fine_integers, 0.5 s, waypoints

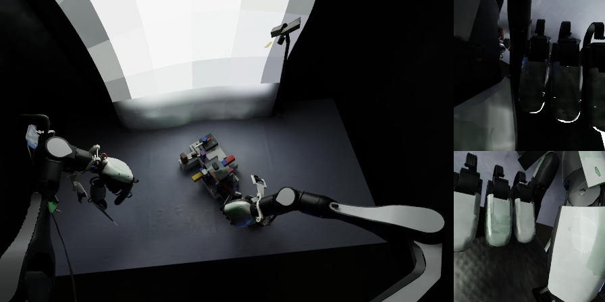R 370 -78 69, -3 -24 -97, 21 -95 23, 9, tips 51 91 63, 56 59 68, 21 75 0, 32 74 -16, 44 72 -32. L 373 337 194, -86 -5 -51, 40 -69 -60, 24, tips 37 -97 67, 39 -52 73, 15 -76 5, 31 -74 -7, 46 -73 -20. Camera 135 9 953, 45 -5 -89, -11 -99 0
36981,-7835,6942,28886,3012,-742,926,5115,9096,6277,5582,5934,6758,2091,7517,13,3201,7404,-1576,4392,7231,-3234,37262,33716,19441,-22499,-10026,13111,2427,3698,-9734,6706,3913,-5159,7342,1544,-7557,471,3050,-7440,-706,4579,-7291,-1974

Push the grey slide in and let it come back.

33759,-8536,6354,28839,3400,-1553,728,5118,9197,6308,5566,6025,6718,2090,7517,12,3200,7404,-1576,4391,7231,-3235,37254,33732,19424,-22568,-9977,13079,2896,3697,-9558,6674,3904,-5265,7305,1551,-7559,480,3050,-7440,-706,4579,-7291,-1975
